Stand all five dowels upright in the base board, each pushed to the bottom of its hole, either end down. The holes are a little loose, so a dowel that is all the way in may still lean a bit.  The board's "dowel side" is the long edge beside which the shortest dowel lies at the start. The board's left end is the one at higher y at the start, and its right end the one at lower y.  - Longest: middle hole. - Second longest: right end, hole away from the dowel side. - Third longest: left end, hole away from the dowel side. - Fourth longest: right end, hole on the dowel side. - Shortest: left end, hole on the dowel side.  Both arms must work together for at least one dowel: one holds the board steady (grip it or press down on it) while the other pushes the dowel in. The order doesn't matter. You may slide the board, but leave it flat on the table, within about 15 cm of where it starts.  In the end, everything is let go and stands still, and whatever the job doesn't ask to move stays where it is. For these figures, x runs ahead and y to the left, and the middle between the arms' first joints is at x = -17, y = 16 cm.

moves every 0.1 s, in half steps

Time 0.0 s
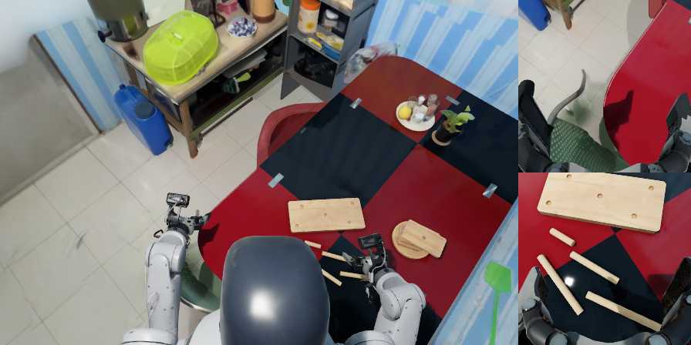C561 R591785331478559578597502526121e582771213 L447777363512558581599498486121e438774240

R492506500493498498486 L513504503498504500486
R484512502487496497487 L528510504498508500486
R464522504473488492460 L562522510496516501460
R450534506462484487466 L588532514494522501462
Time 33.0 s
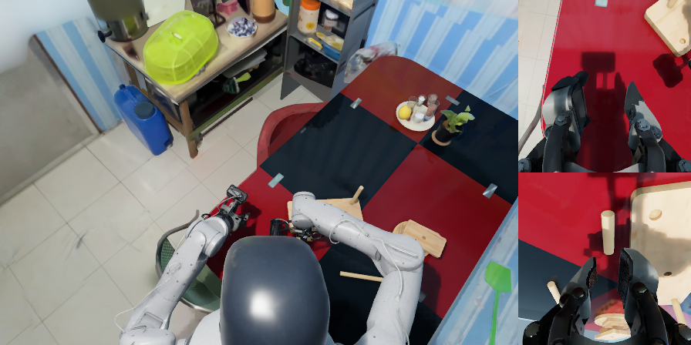C561 R550811349513599500505499600021e600722305 L492783364540568561583501444036e424768265

R499506496500494490500e481480515
Re492480508
R503496503
hold
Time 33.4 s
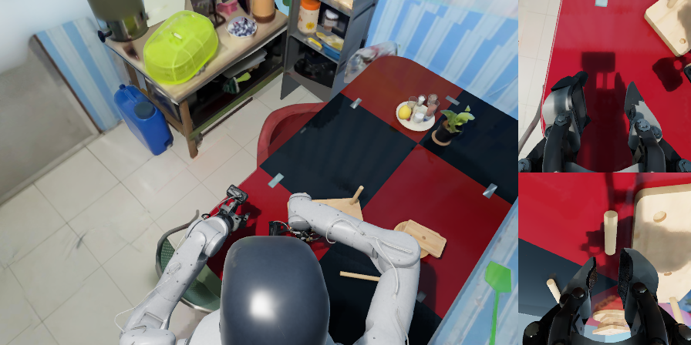C561 R550811349516599500503500600021e598721306 L492783364540568561583501444036e424768265

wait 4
R499518502
R499536502
R501548498
R501548496
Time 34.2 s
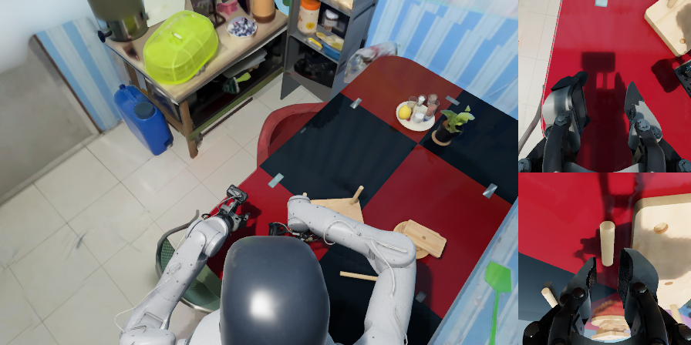C561 R550817350516599501504499600021e596723306 L492783364540568561583501444036e424768265

R501536496e487502505
R499526496e487494507
R501514498
R501510496
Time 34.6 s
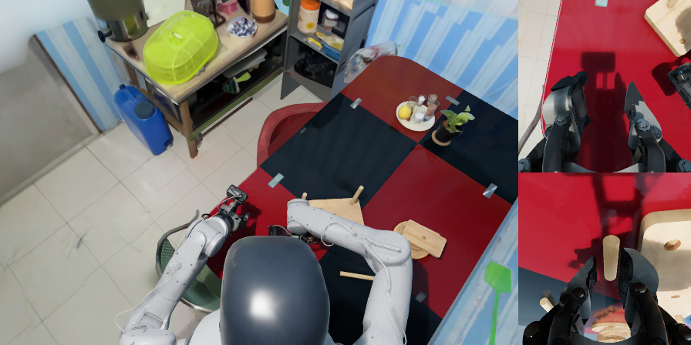C561 R550822349516599500503499600021e594723307 L492783364540568561583501444036e424768265

R500512492
R500514490
R500512492
R499510496
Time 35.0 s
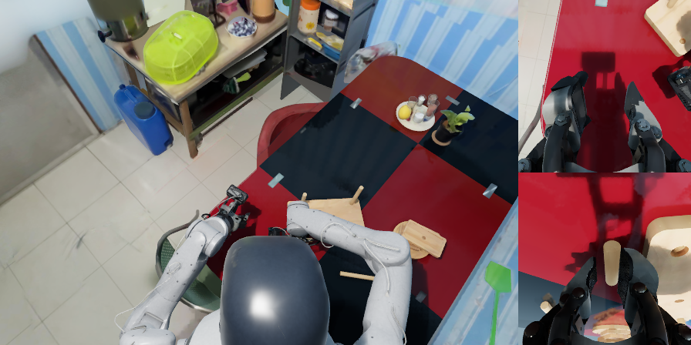C561 R550824348516599500503499600021e594724307 L492783364540568561583501444036e424768265

R500506498
R500504498
hold
hold
R500502500500500500478
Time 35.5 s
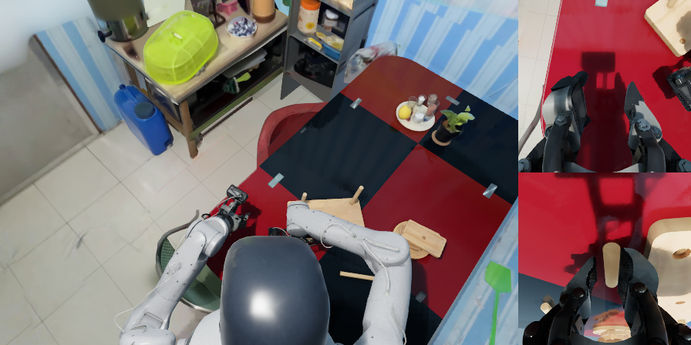C561 R550824348516599500503499600018e594725307 L492783364540568561583501444036e424768265

R500502500500500500478
R500502500500500500486
R500502500500500500486
R500502500500500500486
R500490498
R501478498
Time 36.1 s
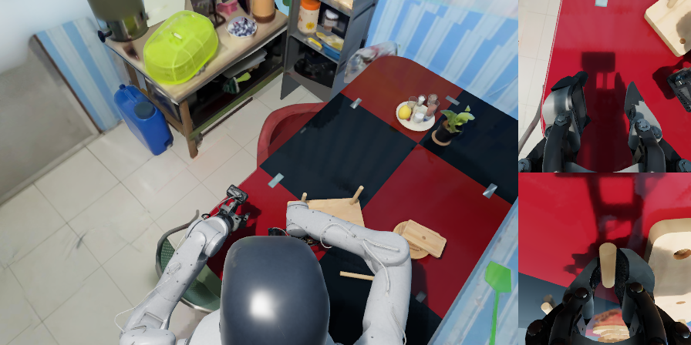C561 R550824347516599500503500600014e595724307 L492783364540568561583501444036e424768265

R499470504501504506490
R497468515502508510490
R493460524504516526490
R488454534505524540490
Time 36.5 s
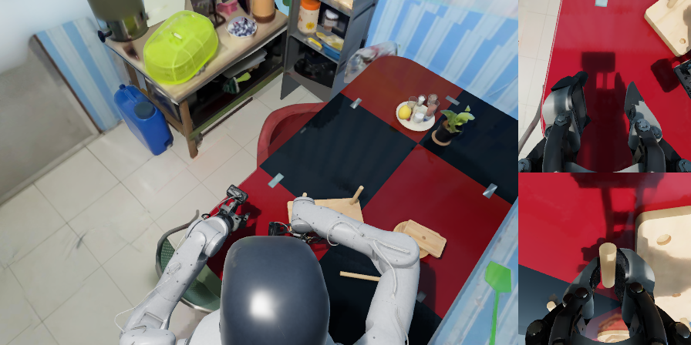C561 R547818350503600500511499599014e600722305 L492783364540568561583501444036e424768265

R495454538507530548490
R495460538510530551490
R498468533513530553490
R498476527515530554490
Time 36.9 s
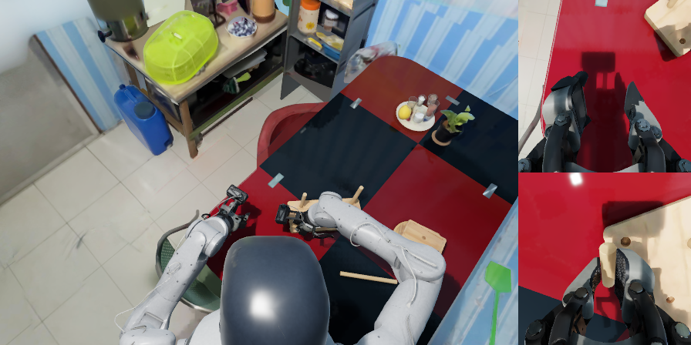C561 R543810358466593512531499595014e613722296 L492783364540568561583501444036e424768265

R500480525518530551490
R503484520520530549490
R500490516522530548490e544538434
R502498516523530546490e534544436
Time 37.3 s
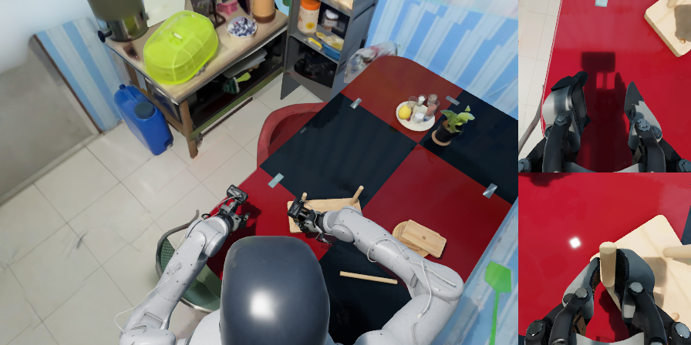C561 R541806364440571537551499586014e622728284 L492783364540568561583501444036e424768265

R502508510522528542490
R501512506521526536490
R502514500516518523490
R501514498509510512490
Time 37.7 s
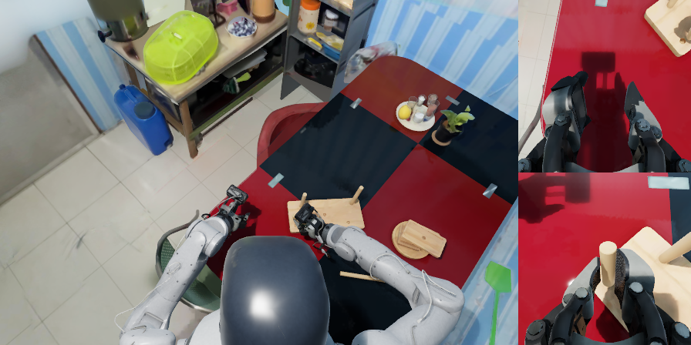C561 R541807365433550555564500577014e624734278 L492783364540568561583501444036e424768265

R502506501503506505490
hold
hold
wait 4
R499508496499500502490
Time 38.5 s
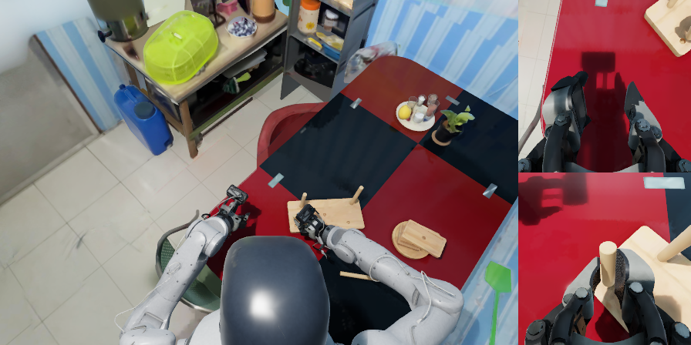C561 R541808366434549557565500576014e624735277 L492783364540568561583501444036e424768265

R499516494
R501524496
R499524496
R499520496
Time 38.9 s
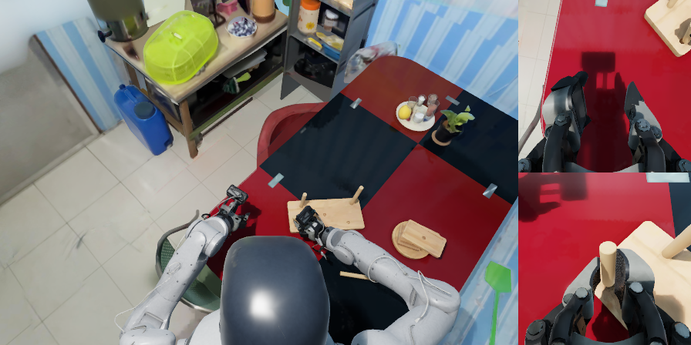C561 R541811365434549557566501576014e623737277 L492783364540568561583501444036e424768265

R497516497
R498514499
R498512500
R498512499
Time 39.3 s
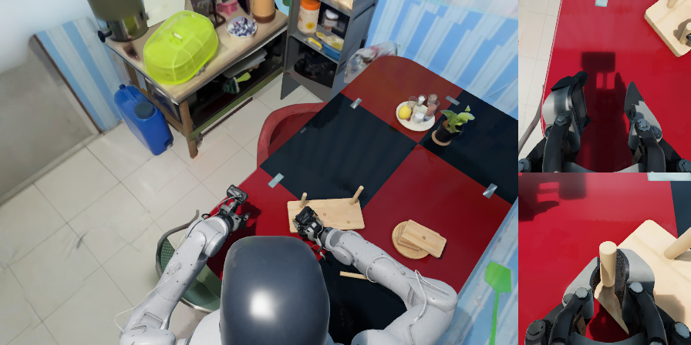C561 R541813366434548557566501575014e622738278 L492783364540568561583501444036e424768265

R498514499
R498508499501500504490
R499504496504500507490
R502504493509498510490
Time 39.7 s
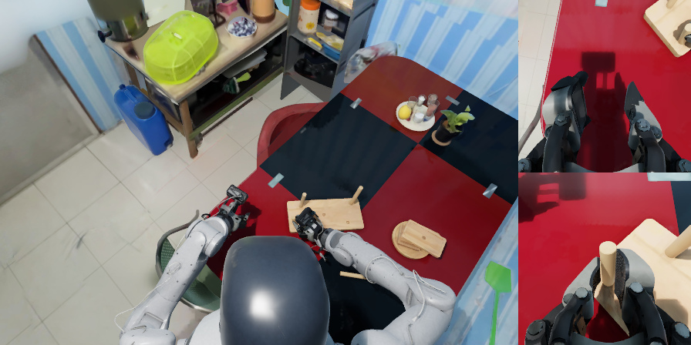C561 R540814366432544558566502575014e622739278 L492783364540568561583501444036e424768265

R504504493511498514490
R506508492510500514490
R506508492509500512490
R504506493511500514490
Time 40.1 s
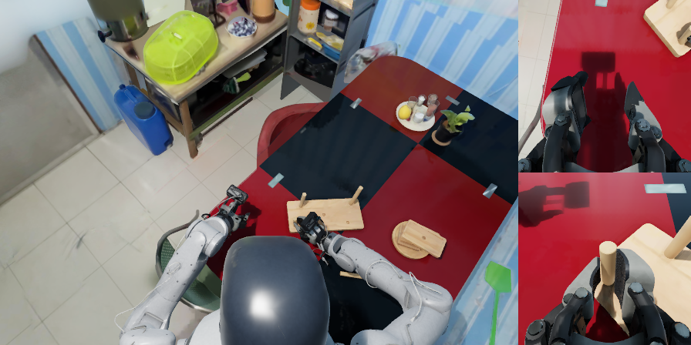C561 R541814365428531561565502576014e621742276 L492783364540568561583501444036e424768265

R504506493511500514490
R506506492509500512490
R507504494509500512490
R505504497509500510490
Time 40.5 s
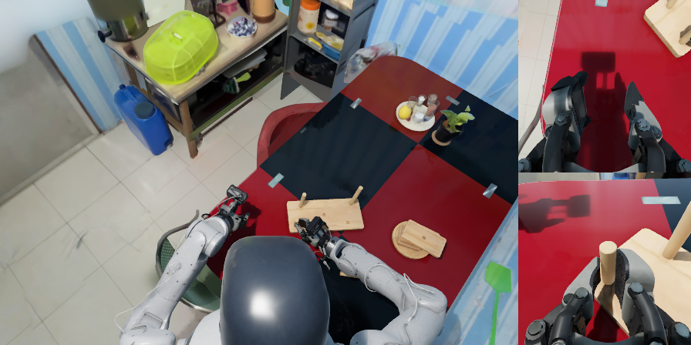C561 R542814364425519564565502576014e619745276 L492783364540568561583501444036e424768265

R503504497508500508490
R501502498503500505490
R500504498
hold
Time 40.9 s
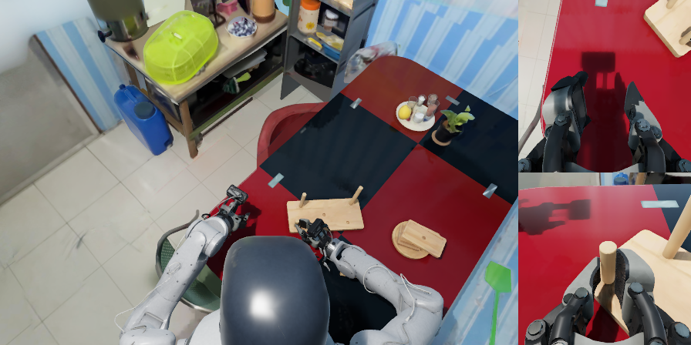C561 R543814364425515564565502576014e618747276 L492783364540568561583501444036e424768265

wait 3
R502502500500500500522
R502502500500500500522
R500502500500500500518
hold
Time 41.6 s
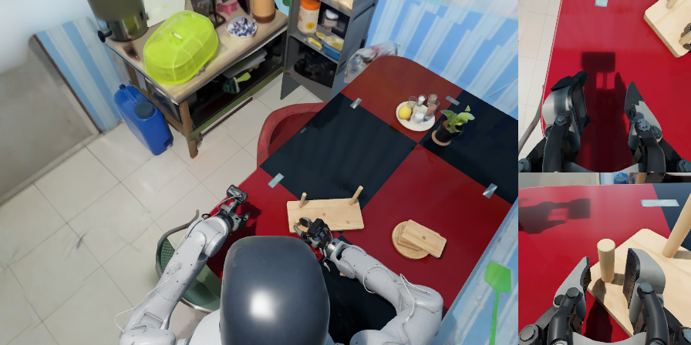C561 R543814364425516564565502576034e618747276 L492783364540568561583501444036e424768265

hold
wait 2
R509498487497496497500
R519496475495494495500
R533490447488488482500
